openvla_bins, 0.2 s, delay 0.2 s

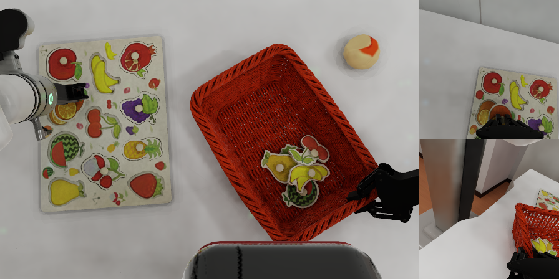R 226 94 763, -71 30 64, -51 -85 -16, 14. L -228 -68 809, 1 -5 100, 98 -19 -2, 12. Camera 851, -2 -17 -99

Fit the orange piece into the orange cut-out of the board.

128 128 128 128 128 128 42 125 129 135 130 129 132 2
